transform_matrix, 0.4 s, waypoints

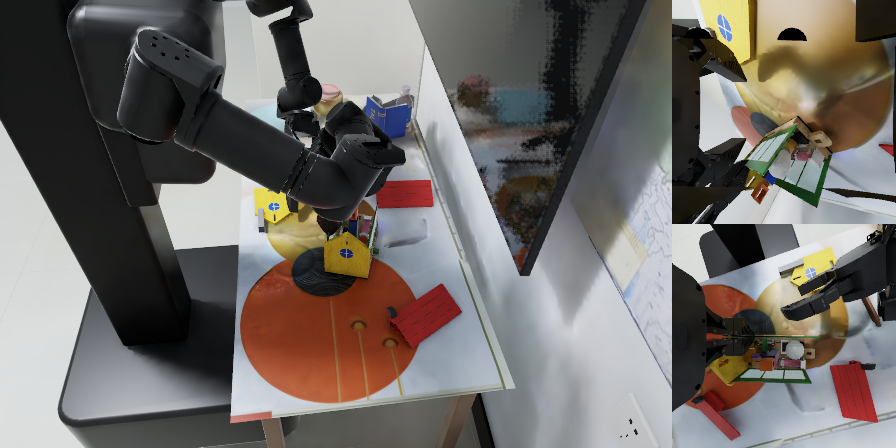R 262 -12 120, 0 2 -100, 96 -29 0, 3. L 202 97 58, -12 -76 -64, 57 -59 58, 104. Camera 194 -895 1032, 7 70 -71, 100 -9 0
right matrix: 0.293 0.956 0.002 0.262 0.956 -0.293 0.016 -0.012 0.016 -0.003 -1.000 0.120; gripper: 0.003
left matrix: 0.813 0.569 -0.125 0.202 0.294 -0.586 -0.755 0.097 -0.503 0.578 -0.643 0.058; gripper: 0.104

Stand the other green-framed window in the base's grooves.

right matrix: 0.295 0.955 0.003 0.262 0.955 -0.295 0.015 -0.013 0.015 -0.002 -1.000 0.115; gripper: 0.000
left matrix: 0.813 0.569 -0.125 0.202 0.294 -0.586 -0.756 0.097 -0.503 0.577 -0.643 0.058
